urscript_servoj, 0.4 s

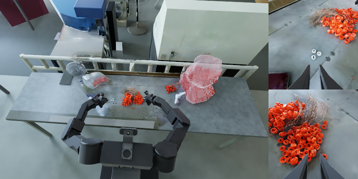R joints -53 28 71 -58 -54 24 21, 585 -99 39, 46 62 -63, 81 -59 1, 21. L joints 28 -40 -28 71 43 -38 -28, 528 257 67, 59 -60 -55, -71 -70 0, 16. Camera -156 -38 1316, 55 3 -84, 7 -100 1
servoj([-0.9285, 0.4870, 1.2357, -1.0126, -0.9381, 0.4180, 0.3669]) # right
rq_move(202) # right
servoj([0.4917, -0.6901, -0.4800, 1.2348, 0.7454, -0.6610, -0.4872]) # left
rq_move(214) # left

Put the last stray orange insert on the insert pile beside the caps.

servoj([-0.8466, 0.4961, 1.2282, -1.2780, -0.9333, 0.2188, 0.4462]) # right
rq_move(200) # right
rq_move(212) # left
